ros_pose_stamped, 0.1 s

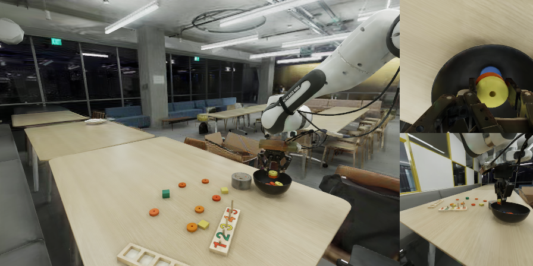R 517 -217 97, -1 -1 -100, 92 39 -2, 37. Camera 180 566 482, 69 -68 -24, -70 -71 -1
pose: {position: {x: 0.5167, y: -0.2165, z: 0.0972}, orientation: {x: -0.553, y: -0.833, z: 0.009, w: 0.002}}
gripper: {position: 0.0370}

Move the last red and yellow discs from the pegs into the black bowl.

pose: {position: {x: 0.5264, y: -0.2328, z: 0.0696}, orientation: {x: -0.547, y: -0.837, z: -0.002, w: 0.001}}
gripper: {position: 0.0004}
